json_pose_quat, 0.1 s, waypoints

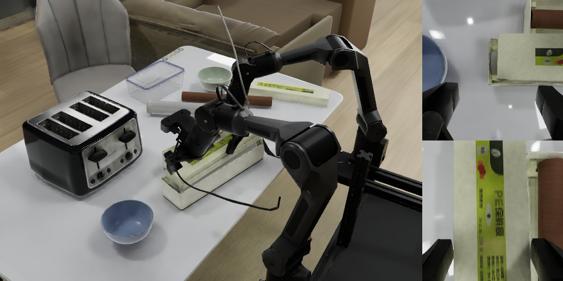R 334 22 117, 11 33 -94, 96 -27 1, 69. L 325 201 175, 46 -12 -88, -26 -97 -1, 71. Camera -233 948 939, 43 -67 -60, -84 -54 0
{"right": {"position": [0.334, 0.022, 0.117], "rotation": [0.101, -0.783, -0.597, -0.144], "gripper": 0.069}, "left": {"position": [0.325, 0.201, 0.175], "rotation": [0.028, 0.961, -0.126, 0.245], "gripper": 0.071}}

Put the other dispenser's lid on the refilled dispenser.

{"right": {"position": [0.335, 0.031, 0.107], "rotation": [0.100, -0.782, -0.597, -0.148], "gripper": 0.056}, "left": {"position": [0.325, 0.201, 0.176], "rotation": [0.026, 0.961, -0.126, 0.246], "gripper": 0.070}}
